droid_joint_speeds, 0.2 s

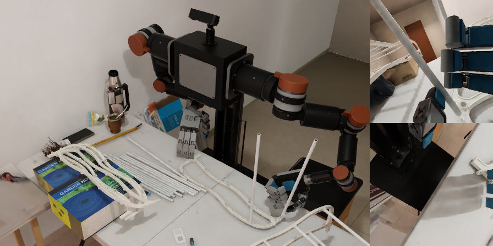R joints 83 -95 -18 78 -76 -78 -90, 42 -26 45, -24 -8 -97, -97 8 23, 141, tips -102 -34 149, -164 -200 127, -134 -218 125, -105 -236 123. L joints -9 -34 -143 95 -144 -78 24, 233 612 103, 93 34 -10, 34 -94 3, 0, tips -98 74 130, -84 90 117, -48 86 87, -23 101 76. Camera 1417 1106 1380, -62 -55 -56, -67 75 0

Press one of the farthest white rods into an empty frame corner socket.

[0.00, 0.00, 0.00, -0.03, 0.00, 0.00, 0.03, 0.00, 0.000, 0.000, 0.000, 0.000, 0.000, 0.000, 0.000, 0.000, 0.000, 0.000, 0.000, 0.000, 0.00, 0.00, 0.00, 0.00, 0.00, 0.00, 0.00, 1.00, 0.000, 0.000, 0.000, 0.000, 0.000, 0.000, 0.000, 0.000, 0.000, 0.000, 0.000, 0.000]
